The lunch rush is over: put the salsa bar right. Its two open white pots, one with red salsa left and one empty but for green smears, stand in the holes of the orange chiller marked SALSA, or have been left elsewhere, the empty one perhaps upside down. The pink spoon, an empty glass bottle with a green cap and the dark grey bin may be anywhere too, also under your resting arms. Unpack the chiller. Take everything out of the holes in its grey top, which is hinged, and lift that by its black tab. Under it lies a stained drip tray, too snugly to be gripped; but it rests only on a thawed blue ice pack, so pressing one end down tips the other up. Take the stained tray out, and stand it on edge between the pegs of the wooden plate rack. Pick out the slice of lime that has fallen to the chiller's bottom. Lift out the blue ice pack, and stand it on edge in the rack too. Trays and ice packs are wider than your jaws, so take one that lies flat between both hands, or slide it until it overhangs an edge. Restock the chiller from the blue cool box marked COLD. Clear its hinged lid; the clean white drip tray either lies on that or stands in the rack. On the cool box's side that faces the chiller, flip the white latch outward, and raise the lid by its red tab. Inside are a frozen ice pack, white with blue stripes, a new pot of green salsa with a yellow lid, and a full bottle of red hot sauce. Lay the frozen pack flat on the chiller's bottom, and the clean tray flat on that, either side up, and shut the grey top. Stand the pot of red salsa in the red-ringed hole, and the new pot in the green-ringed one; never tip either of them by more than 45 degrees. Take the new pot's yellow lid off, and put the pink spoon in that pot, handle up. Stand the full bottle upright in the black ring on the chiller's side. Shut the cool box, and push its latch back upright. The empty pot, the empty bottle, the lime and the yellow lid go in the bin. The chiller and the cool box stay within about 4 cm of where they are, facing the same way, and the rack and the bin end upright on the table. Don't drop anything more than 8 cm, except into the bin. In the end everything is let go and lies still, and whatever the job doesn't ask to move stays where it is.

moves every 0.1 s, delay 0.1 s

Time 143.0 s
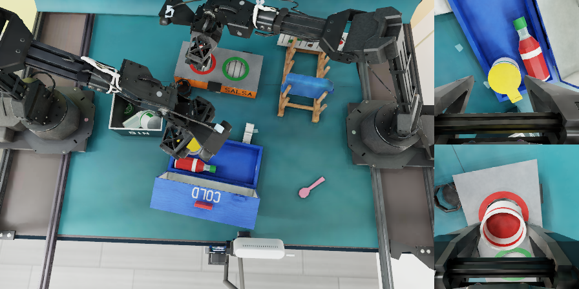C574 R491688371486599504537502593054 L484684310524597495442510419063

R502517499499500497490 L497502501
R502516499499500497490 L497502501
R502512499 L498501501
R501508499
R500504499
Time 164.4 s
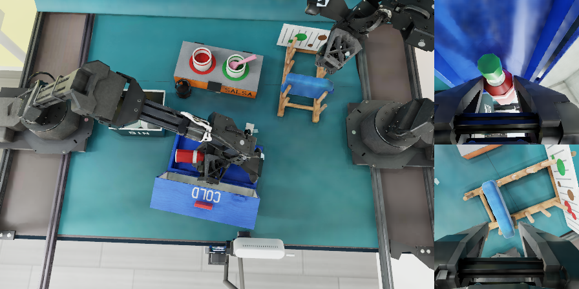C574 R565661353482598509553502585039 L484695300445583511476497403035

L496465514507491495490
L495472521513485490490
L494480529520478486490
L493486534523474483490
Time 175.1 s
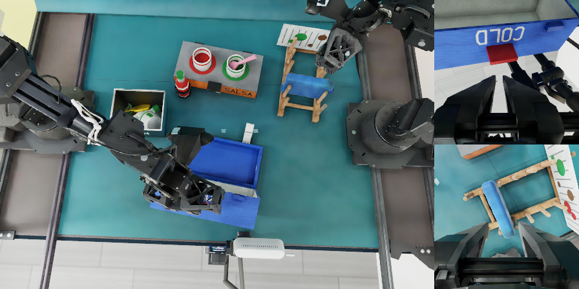C574 R565660353482598509553502585039 L488661260519595476595476480007

hold
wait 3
L502509498
L504517496500501501500
L506522494
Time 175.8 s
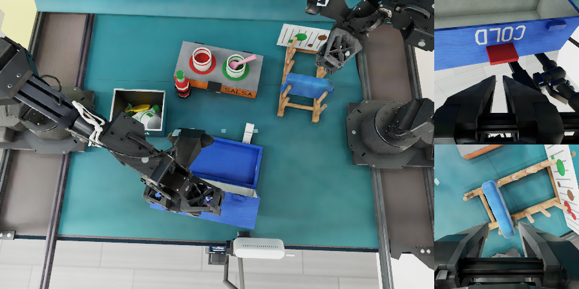C574 R565660353482598509553502585039 L489663259519595476595476479007

L507522494
L505518495
L505512496
L504508501
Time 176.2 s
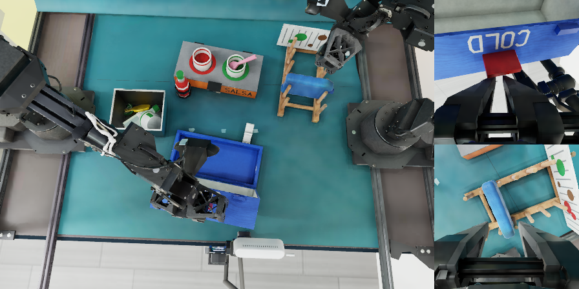C574 R565660353482598509553502585039 L490670256518595475595477478007

L504502505500499499500
L506499514
L508498523
L510493532
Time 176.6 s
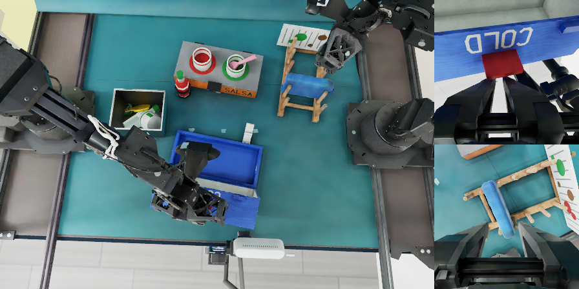C574 R565660353482598509553502585039 L490671255518595475594476477007

L513488541502496499500
L515485549504494500500
L516484553506493501500
L517484560509493503500
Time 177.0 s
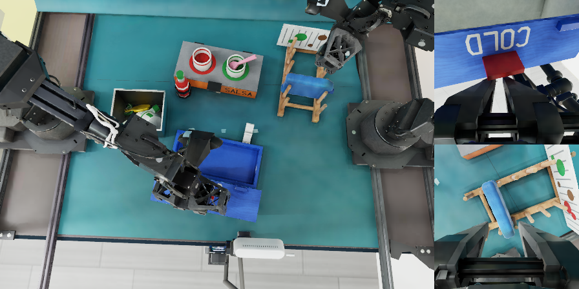C574 R565660353482598509553502585039 L491668264516596477595478477007

L517483563511494503500
L517487568512494503500
L516492569511494503500
L515500565507495504500
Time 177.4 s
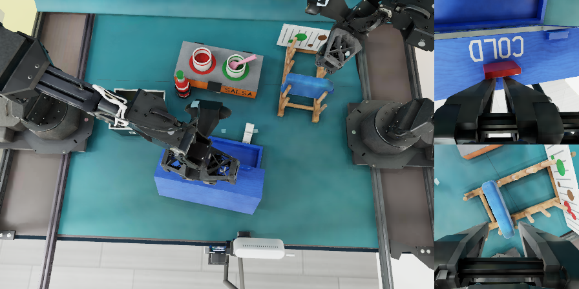C574 R565660353482598509553502585039 L495665279513598488596484477007

L514505560502496505500
L513511555499498505500
L512516552497498505500
L511521547497498505500
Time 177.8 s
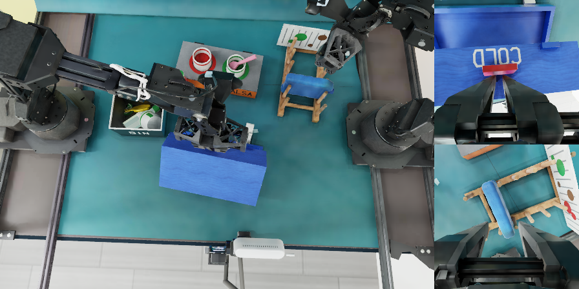C574 R565660353482598509553502585039 L500670299505599491597493477007

L509523542496498504500
L507524533496498503500
L507524528496498502500
L505523520497499501500
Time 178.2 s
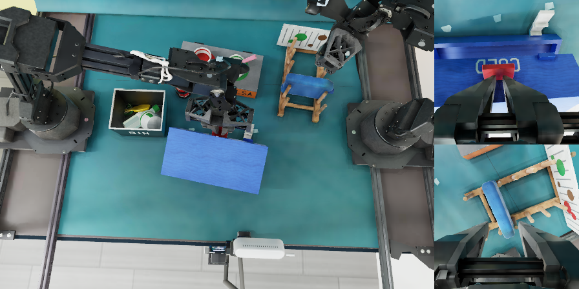C574 R565660353482598509553502585039 L503678310500599487597497478007

L504522517497499500500
L503517513
L503513512498499499500
L501507509
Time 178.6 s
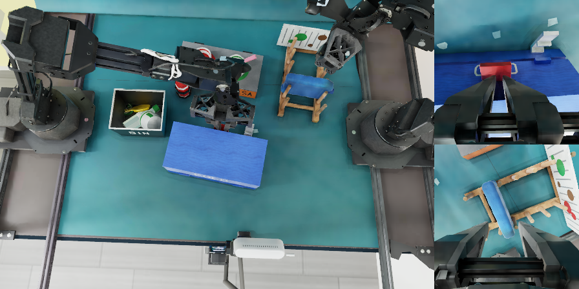C574 R565660353482598509553502585039 L504686314500599484597497477007

L501502507
L501499506
L500499505
L501498505
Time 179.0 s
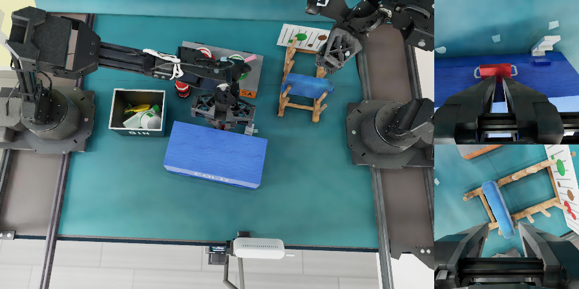C574 R565660353482598509553502585039 L505687314500599483597496477007

L500498505
L500498505
L500499503
L501498502
L500498501
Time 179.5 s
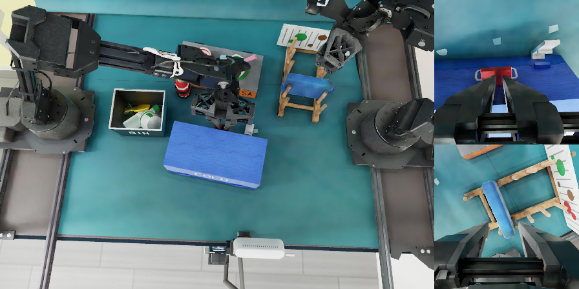C574 R565660353482598509553502585039 L505687316500599483597497478007

L500498500
hold
L501498500
hold
L506490504500500499500
L511482508500499498500
L528482515502499496492
L542488520504499495492
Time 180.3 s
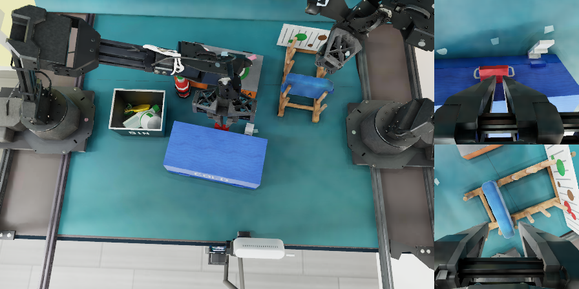C574 R565660353482598509553502585039 L508683318502599484597495478000

L546503521506499496500
L544512520506499497500
L531522514505499497500
L520526509504499497500
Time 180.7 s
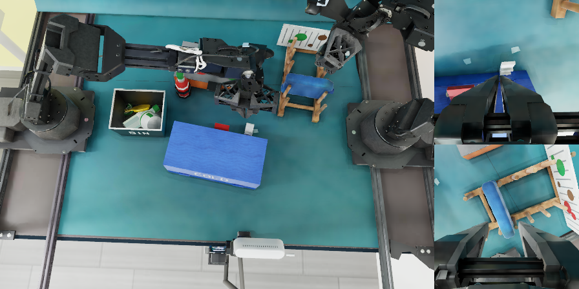C574 R565660353482598509553502585039 L521685323505599489597492478000

L512526504502500497500
L508526502
L504522499
L502520497
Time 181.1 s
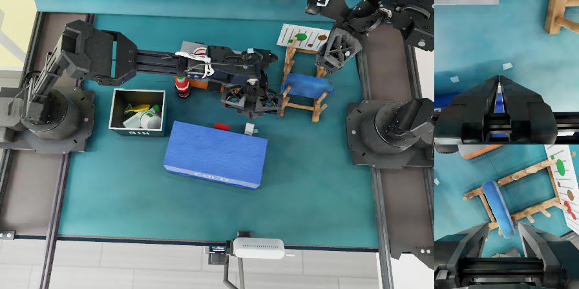C574 R565660353482598509553502585039 L525694324509599491597490479000

L500509492
L498500487
L498494482
L497490478
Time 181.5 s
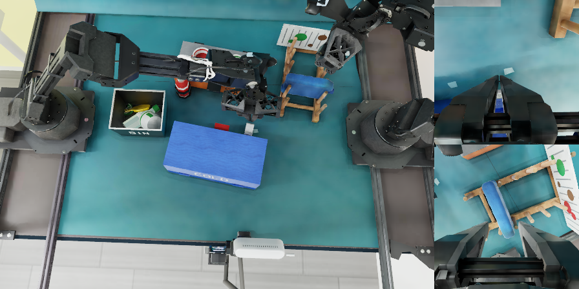C574 R565660353482598509553502585039 L525696324508599491597490480000

L497486477
L498484476
L497486473
L497487471
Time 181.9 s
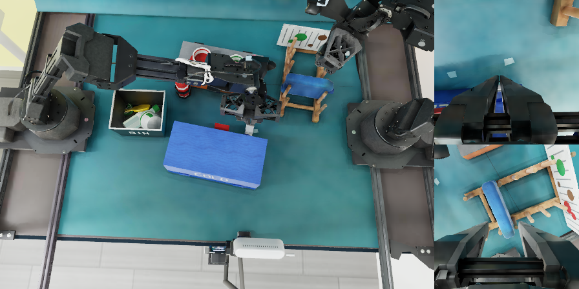C574 R565660353482598509553502585039 L524694320508599492598491481000

L497490472
L498492474
L499493481
L500493488
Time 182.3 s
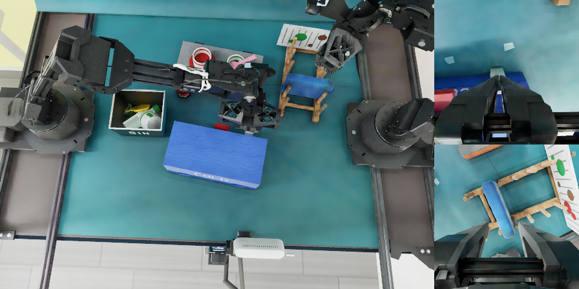C574 R565660353482598509553502585039 L523693314507599492597491480000

L500493491
L500494492
L501491492500501498500
L503488493500501497500
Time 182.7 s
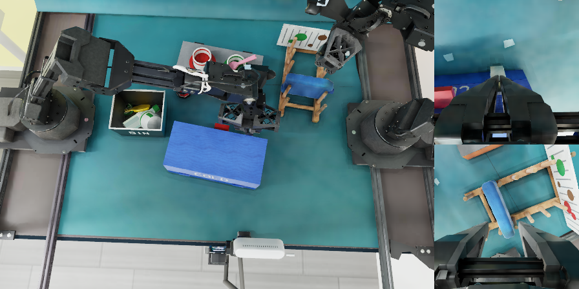C574 R565660353482598509553502585039 L522692313507599492597491480000

L503480497
L503472500
L496462505
L489456510501501499500
